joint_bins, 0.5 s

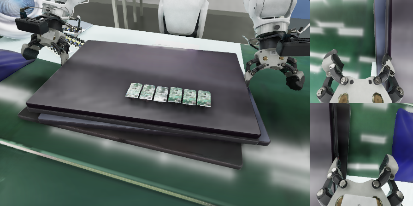R joints -66 -68 78 -81 -76 3 51, 559 -320 47, 67 -6 -74, 7 -99 14, 119. L joints 80 -88 -98 -92 94 -2 -51, 490 353 43, 66 18 -73, 12 -98 -14, 118. Camera 955 150 364, -70 -19 -68, -27 96 1

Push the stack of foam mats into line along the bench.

140 124 123 142 127 122 125 255 132 127 125 123 129 131 125 255
